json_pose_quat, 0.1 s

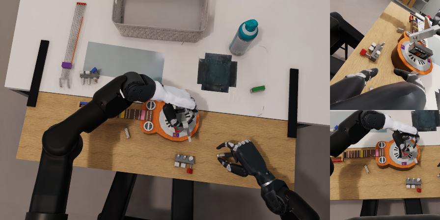R 371 -200 97, -2 84 -55, 88 27 38, 29, tips -16 94 168, -16 146 178, -33 104 137, -39 104 115, -53 104 115. L 443 -76 165, -84 -31 -45, 39 -92 -10, 16, tips 42 111 146, 41 157 144, 50 116 106, 63 116 91, 86 113 82. Camera 297 -33 1038, 20 3 -98, 14 -99 0
{"right": {"position": [0.371, -0.200, 0.097], "rotation": [0.253, -0.448, -0.756, -0.404], "gripper": 0.029, "thumb": [-0.016, 0.094, 0.168], "index": [-0.016, 0.146, 0.178], "middle": [-0.033, 0.104, 0.137], "ring": [-0.039, 0.104, 0.115], "little": [-0.053, 0.104, 0.115]}, "left": {"position": [0.443, -0.076, 0.165], "rotation": [0.064, 0.830, 0.194, -0.519], "gripper": 0.016, "thumb": [0.042, 0.111, 0.146], "index": [0.041, 0.157, 0.144], "middle": [0.050, 0.116, 0.106], "ring": [0.063, 0.116, 0.091], "little": [0.086, 0.113, 0.082]}}

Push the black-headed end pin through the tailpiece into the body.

{"right": {"position": [0.375, -0.223, 0.080], "rotation": [0.264, -0.487, -0.751, -0.360], "gripper": 0.027, "thumb": [-0.016, 0.094, 0.167]}, "left": {"position": [0.449, -0.092, 0.159], "rotation": [0.053, 0.864, 0.185, -0.466], "gripper": 0.000, "thumb": [0.042, 0.111, 0.147]}}
